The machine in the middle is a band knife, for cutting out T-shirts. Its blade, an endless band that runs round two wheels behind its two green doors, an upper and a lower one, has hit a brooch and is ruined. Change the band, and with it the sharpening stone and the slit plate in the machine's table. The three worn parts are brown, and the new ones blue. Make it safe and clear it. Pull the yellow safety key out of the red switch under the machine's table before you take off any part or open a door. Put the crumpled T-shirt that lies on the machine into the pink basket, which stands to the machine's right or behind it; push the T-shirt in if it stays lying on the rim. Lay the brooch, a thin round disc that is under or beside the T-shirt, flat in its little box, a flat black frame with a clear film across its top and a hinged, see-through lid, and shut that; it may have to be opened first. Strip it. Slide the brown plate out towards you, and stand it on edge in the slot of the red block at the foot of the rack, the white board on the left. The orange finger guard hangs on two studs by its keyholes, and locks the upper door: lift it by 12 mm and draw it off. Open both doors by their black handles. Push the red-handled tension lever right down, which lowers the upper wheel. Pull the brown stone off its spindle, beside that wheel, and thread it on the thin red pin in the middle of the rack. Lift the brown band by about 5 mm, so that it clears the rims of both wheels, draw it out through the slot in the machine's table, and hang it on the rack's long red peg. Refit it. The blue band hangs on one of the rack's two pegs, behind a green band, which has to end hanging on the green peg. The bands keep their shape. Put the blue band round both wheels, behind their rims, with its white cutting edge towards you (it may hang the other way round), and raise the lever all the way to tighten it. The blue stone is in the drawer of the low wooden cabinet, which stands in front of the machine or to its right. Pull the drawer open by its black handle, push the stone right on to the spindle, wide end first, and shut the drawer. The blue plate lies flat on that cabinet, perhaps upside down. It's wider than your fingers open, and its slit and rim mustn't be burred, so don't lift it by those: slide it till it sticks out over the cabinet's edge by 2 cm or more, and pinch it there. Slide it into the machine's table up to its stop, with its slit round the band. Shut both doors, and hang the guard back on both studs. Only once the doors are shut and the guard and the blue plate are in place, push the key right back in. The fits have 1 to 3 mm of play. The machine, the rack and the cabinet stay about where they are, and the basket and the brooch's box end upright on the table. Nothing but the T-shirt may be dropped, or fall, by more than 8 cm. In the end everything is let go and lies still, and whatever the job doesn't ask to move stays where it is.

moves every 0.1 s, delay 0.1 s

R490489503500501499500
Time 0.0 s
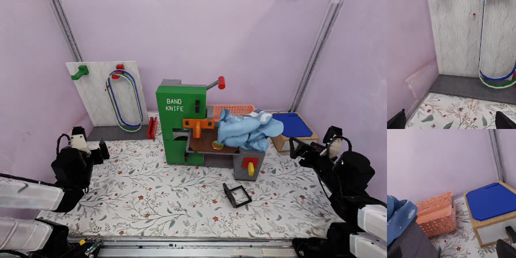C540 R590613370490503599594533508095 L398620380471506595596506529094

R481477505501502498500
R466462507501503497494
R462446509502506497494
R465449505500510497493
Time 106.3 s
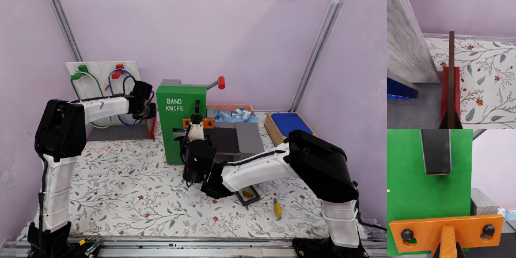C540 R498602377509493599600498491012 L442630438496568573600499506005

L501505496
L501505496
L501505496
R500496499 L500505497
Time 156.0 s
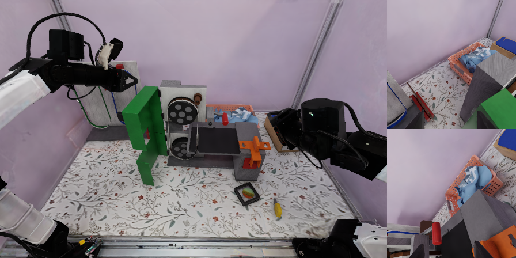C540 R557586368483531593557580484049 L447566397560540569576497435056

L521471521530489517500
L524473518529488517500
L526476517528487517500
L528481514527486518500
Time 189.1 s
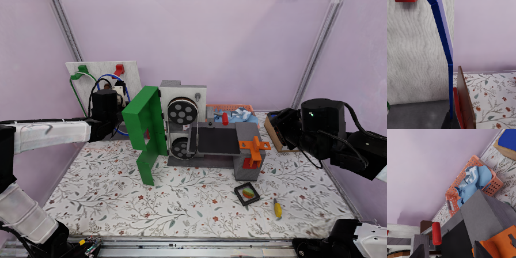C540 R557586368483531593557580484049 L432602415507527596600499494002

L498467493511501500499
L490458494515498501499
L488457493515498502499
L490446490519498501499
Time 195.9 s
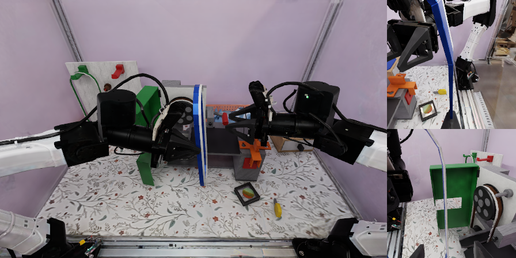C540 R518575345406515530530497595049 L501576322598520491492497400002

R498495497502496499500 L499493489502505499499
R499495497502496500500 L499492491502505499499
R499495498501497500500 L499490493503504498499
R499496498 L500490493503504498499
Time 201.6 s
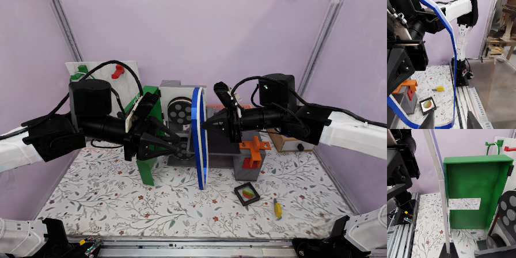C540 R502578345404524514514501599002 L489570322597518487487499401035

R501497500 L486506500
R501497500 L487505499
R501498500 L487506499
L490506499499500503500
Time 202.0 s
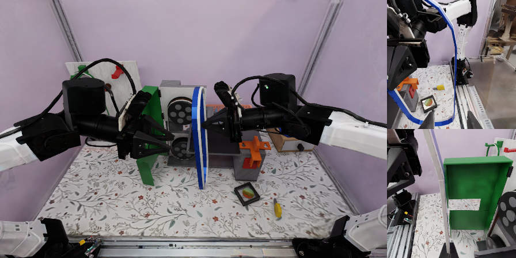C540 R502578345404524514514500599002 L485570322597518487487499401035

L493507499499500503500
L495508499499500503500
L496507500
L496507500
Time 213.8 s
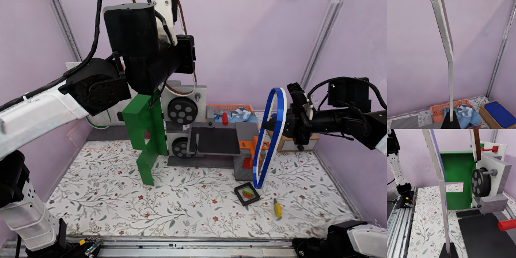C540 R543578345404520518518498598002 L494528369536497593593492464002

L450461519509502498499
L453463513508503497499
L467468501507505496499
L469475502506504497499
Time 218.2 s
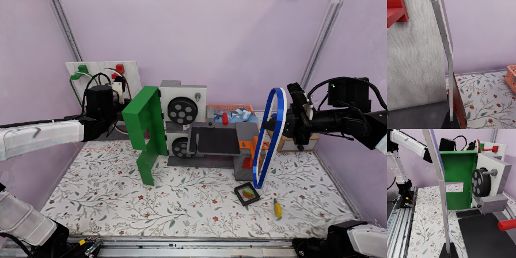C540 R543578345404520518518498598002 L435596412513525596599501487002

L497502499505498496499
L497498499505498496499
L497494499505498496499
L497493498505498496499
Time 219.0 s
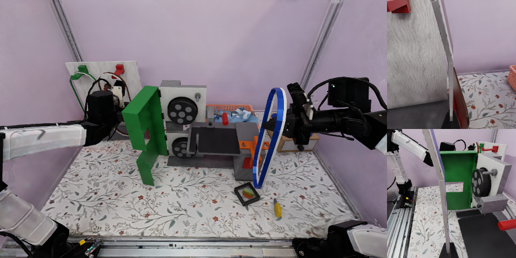C540 R543578345404520518518498598002 L434599412511523597599500488002

L501492499503500498499
L501494498
L501497498
L501498498
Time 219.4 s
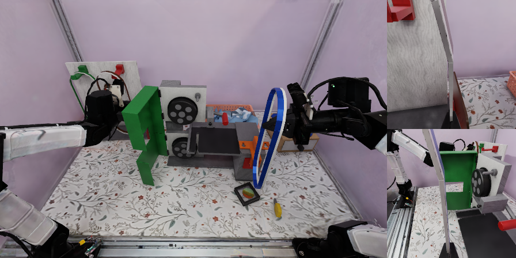C540 R543578345404520518518498598002 L434598412511520597599498489002

L501498498
L500498498
L500498498
L500499499
hold
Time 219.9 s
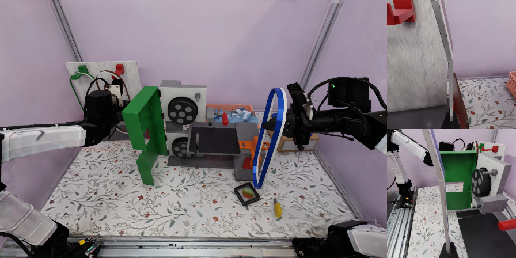C540 R543578345404520518518498598002 L433597412511519598599498489002

L501503500
L501503500
L500503500
R503491504499505501499 L500502509498499501499
R505482508497510501499 L499502517496497501499
R509475521496516504499 L500500525496496501499
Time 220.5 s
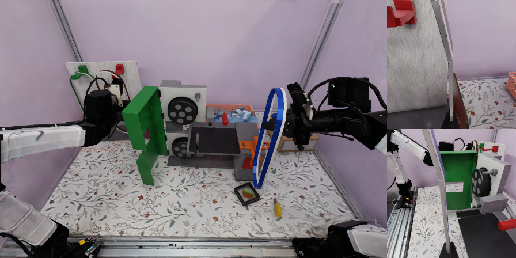C540 R543578345404520518518498598002 L433596412511519598599498489002

R512469532497520507499 L500499532495495501499
R510472530499516507499 L498502526496496501499
R505478528499520506499 L495506526496495501499
R497485525497522504499 L494507527497494501499
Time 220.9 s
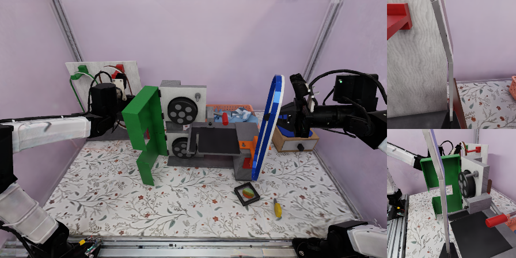C540 R544575350406519528530505595002 L435595418509521597600498491002

R491492524494526502499 L495505532498493500499
R487498523490527502499 L496504535498493500499
R488504524488529502499 L495503534499493500499
R489508527486531502499 L494502534499493500499
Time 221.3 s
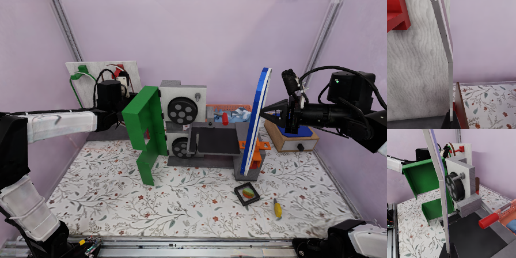C540 R540574355413522544547513587002 L434596425505523597600499495002

R488510526485532501499 L494503534499493500499
R487512525485533501499 L494504534499493500499
R486512522486534500499 L494505534499493500499
R487507519488535500499 L494506533499493500499
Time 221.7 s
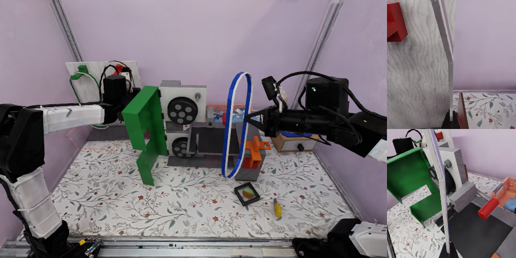C540 R533580357422532555562524575002 L434596433501522597600498499002

R486503514492536499499 L494506525498494500499
R485502511494537498499 L494505516498495500499
R484502505498538497499 L494505509498496500499
R484501502502539496499 L495504508499497500499
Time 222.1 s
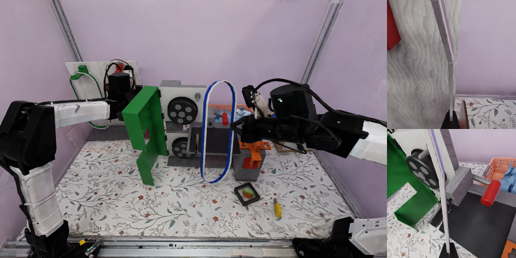C540 R522588357442546567581527552002 L434596440497523597600498503002

R484498497507538496499 L495510508
R484494494512538495499 L496516508
R483489493518536495499 L496523508
R482486492522534495499 L497526507
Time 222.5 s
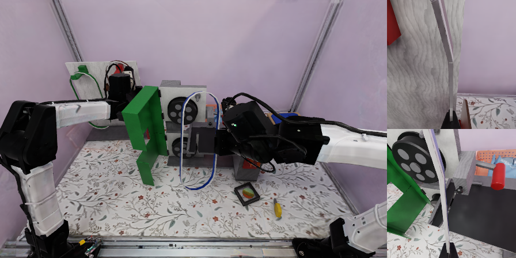C540 R510594353465550579594518531002 L433598440496524597600499504002

R482486495526532494499 L498528505
R485486499527529494499 L497529504
R495483503523523496499 L497523504
R502484511520520496499 L497519503
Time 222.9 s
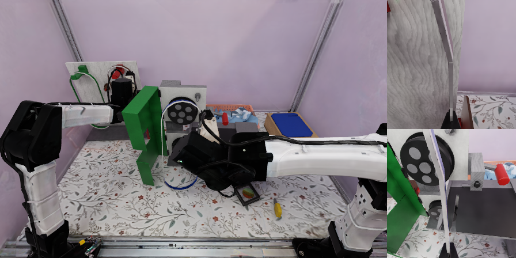C540 R498597350486539591599506512002 L433604441496524597600499504002

R506483515518517497499 L497515503
R503482517517516497499 L497516503
R501488516515514496499 L497517503
R504489513513512495499 L497517503
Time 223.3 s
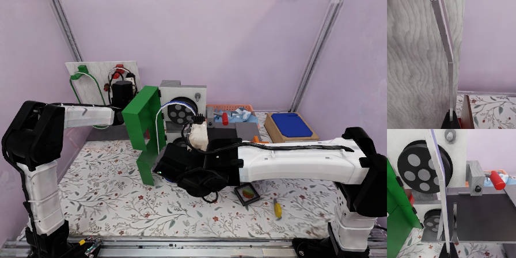C540 R495598352497530595600502502002 L433605441496523597600498504002

R508487514511509497499 L497516502
R511483514510508498499 L497514502
R511482515510507499499 L497513502
R510483515510506498499 L497513502
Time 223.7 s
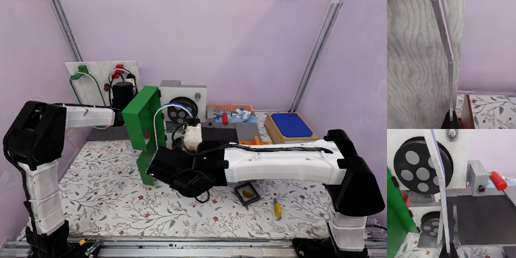C540 R494600355502528596600500498002 L433606441496523597600498504002

R509485515510506498499 L497509501
R510486512509506498499 L498504500
R510484509509506498499 L499504499
R510483506508505498499 L500504499
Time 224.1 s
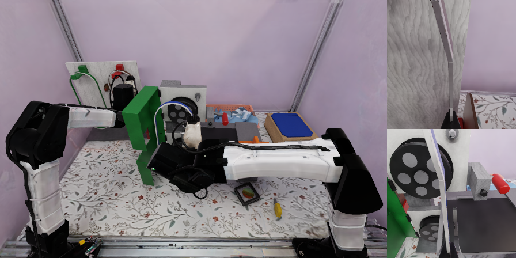C540 R494601358503526596600500497002 L433608442495522597600498506002

R510484505508505498499 L500504499
R511484505508505498499 L500504499
R512485505508506498499 L500504499
R511485504507505499499 L501504499
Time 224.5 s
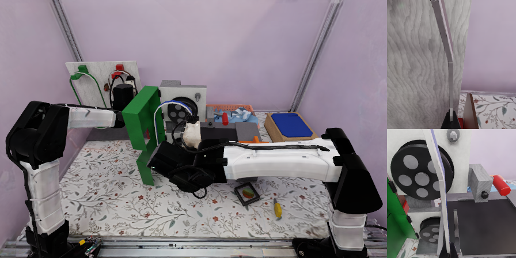C540 R493600359503525597600499497002 L432608442495522597600498506002

R510485503506505500499 L500504499
R507488501505503500499 L500504499
R505490500503502500499 L501503499
R503493500 L501504499
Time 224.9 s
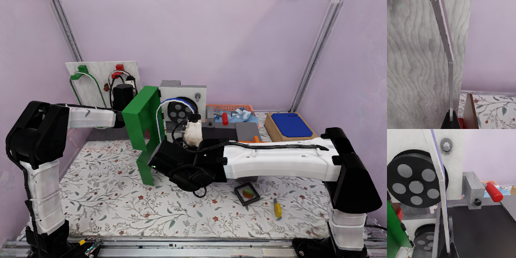C540 R495598360507520598600498493002 L432608442495522597600498506002

R502495499 L501503499
R501496499 L500503499
R500498499 L501503499
L500503499
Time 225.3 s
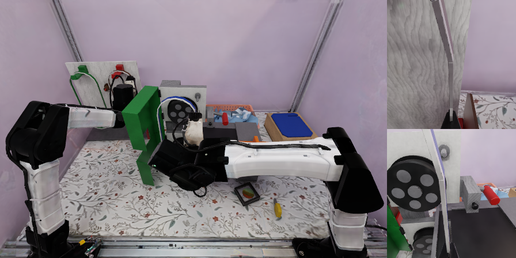C540 R496597360508519598600498492002 L432608442495522597600498506002

L500503499
L500503499
L500503499
L500503500
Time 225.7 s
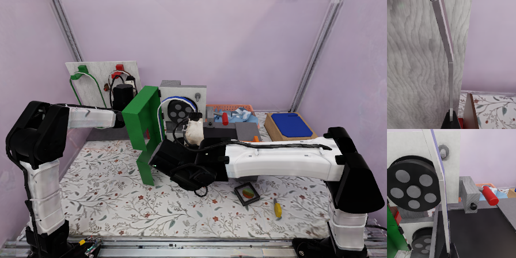C540 R497597360508519598600497492002 L432608442495522597600498506002

R498500500 L500503500
R498500500 L500503499
R498500500 L501503500
L501503500
R498502505 L501503500499500501535
R499504509 L501502499499501501535
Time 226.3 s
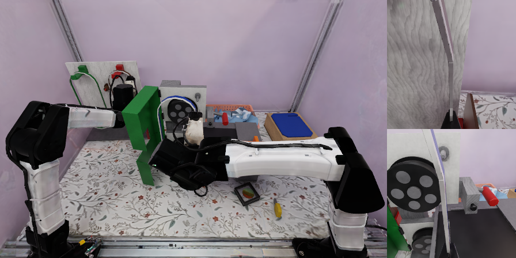C540 R497596360508519598600497492002 L432608442495523597600498506005

R500506513 L501501500500500500528
R501509516498499500499 L502490503503501499500
R501514517497498499499 L502484504506500498500
R500515517496498499499 L502483504506500498500
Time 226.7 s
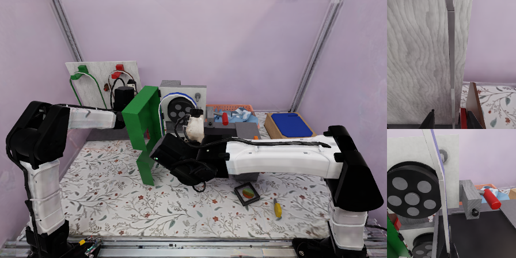C540 R497596364509518598600500491002 L432613441494528596600501506036

R499519518496497499499 L503482494506500498500
R498523518496497499499 L506480483505501498500
R498529517496497498499 L506480469504503499500
R497530516496497498499 L505476459503505499500
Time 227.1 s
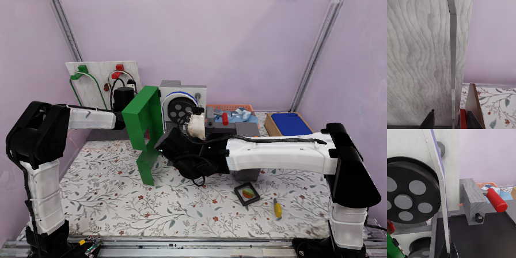C540 R498598368509520598600501490002 L432613441494527596600500506036

R495526511496497499499 L507465464506505498500
R495526510496497498499 L508459468508506498500
R495527508496497497499 L507466472507507498500
R495529508496497496499 L507478473504507499500
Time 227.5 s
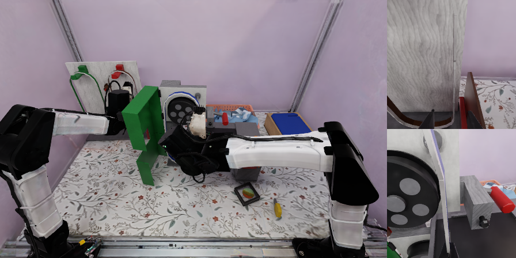C540 R498601372509521597599503490002 L431611431496528596600500504036

R496530508496497496499 L507481475504507499500
R495530507496497495499 L508479479504507499500
R495530506496497495499 L508480482504506500500
R495530507495497495499 L508480488504505500500
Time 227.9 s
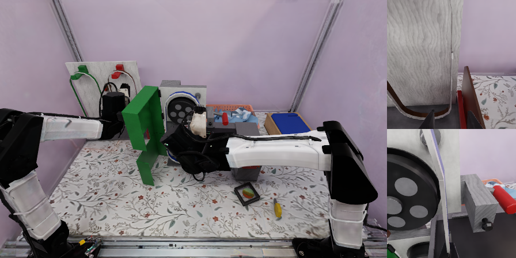C540 R498602374508522597599504490002 L431610425500528596600499500036

R495531508494497495499 L507482491504504500500
R496533510494497494499 L507485492503503500500
R496533511494497494499 L506486492503503501500
R495532509494497494499 L506486492503503501500
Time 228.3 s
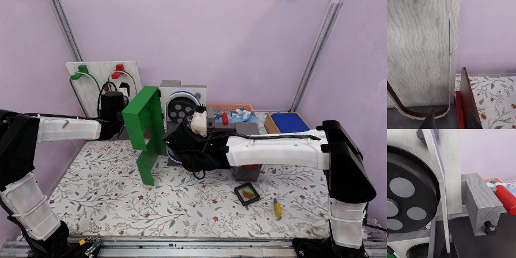C540 R498603376508523597599504491002 L432608423502527596600498498036

R494530506495497495499 L505487493503503501500
R493528504495497495499 L503490496502502501500
R493526503496497495499 L501497499
R494525502496497495499 L500502500
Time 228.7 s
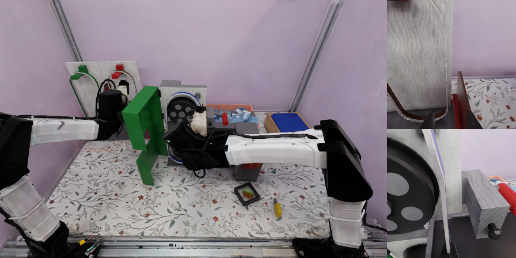C540 R499604377508525597600503491002 L433604421504524597600498496036

R494524502496497495499 L500504501
R494524502496498495499 L500504501
R495522502497498496499 L500504501
R497516502498499497499 L500504501
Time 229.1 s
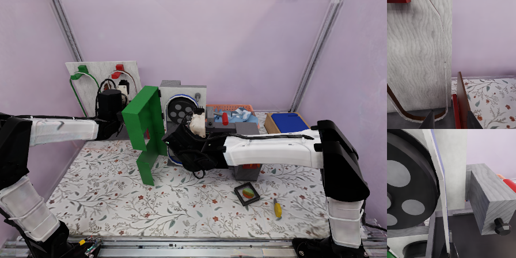C540 R498606377507526596600502492002 L434603421505523597600499495036

R500507501 L500504501
L500503501
R501498500 L500503501
R501498499 L500503501
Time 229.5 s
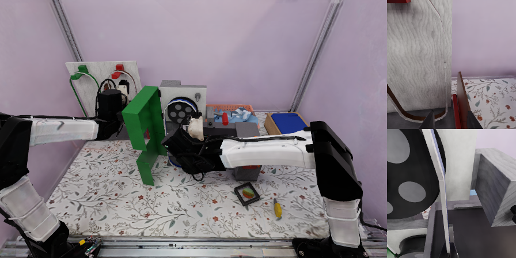C540 R497611378507528596600499493002 L434603421505523597600499495036

R501497499 L500503501
R501497499 L500503501
R501498499 L500503501
R501497499 L500503501
R501497499 L500503501
R501497500 L500503501
R501497500 L500502500
R501497500
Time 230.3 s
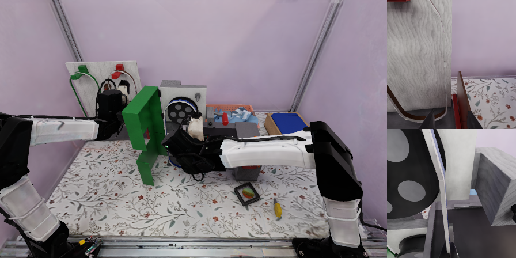C540 R497611378507528596600499493002 L434604421505524597600499495036

R501498500
R501498500
R501498503
R502498507
R502498511
R503498514
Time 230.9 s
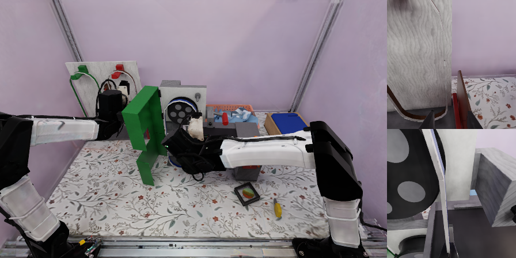C540 R497611378507528596600499493002 L434604421505524597600499495036

R502500514
R499501514
R498503512
R499505513
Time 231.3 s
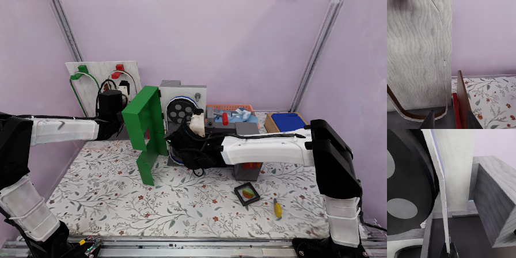C540 R498610382508527596600499492002 L434604421505524597600499495036

R498509511
R498512508
R498516507
R498518506500500499499
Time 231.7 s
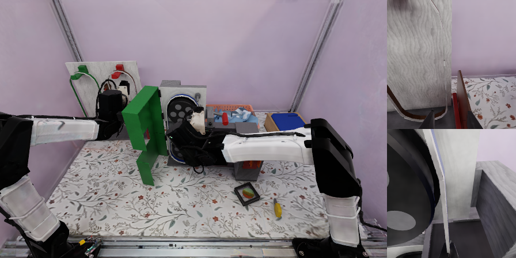C540 R498610384507527596600500493002 L434604421505524597600499495036

R499517509502500498499
R499516512504500497499
R500515512504500497499
R500513513506501497499
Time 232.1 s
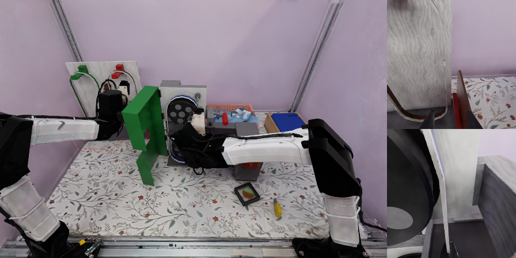C540 R498612385506524597600500493002 L434604421505524597600499495036

R499509513507501498499
R499508511507501498499
R500506509505502499499
R500505506503502499499
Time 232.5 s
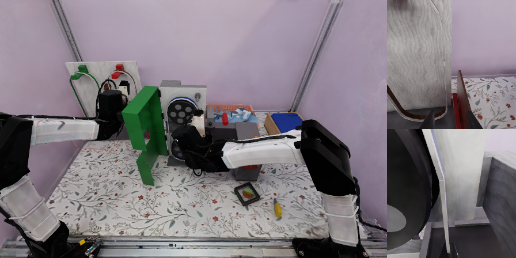C540 R498613387506520598600499494002 L434604421505524597600499495036

R499505504
R499506503
R499506503
R499506503
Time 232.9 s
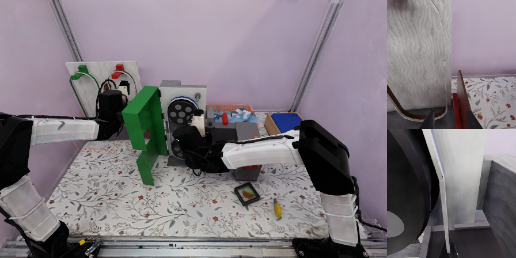C540 R498613388507518598600499493002 L434604421505524597600499495036

R499505502
R499502502
hold
hold
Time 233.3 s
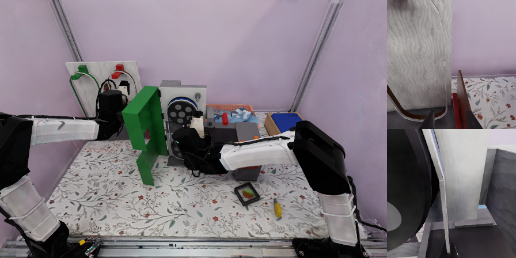C540 R498615388508517598600499492002 L434604421505524597600499495036

R500499501500500500523
R500499501500500500523
R499499501500500500519
hold
R497500499
